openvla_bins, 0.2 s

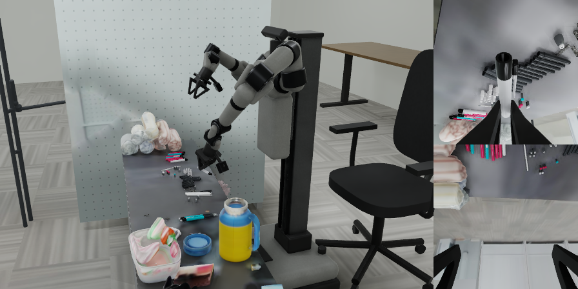R -110 -233 2087, -53 84 10, 33 31 -89, 89. L -65 97 1919, -37 71 60, -68 23 -69, 9. Camera 826, 0 -94 -34

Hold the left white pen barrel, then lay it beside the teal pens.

128 128 128 128 128 128 253 131 130 118 128 144 136 8
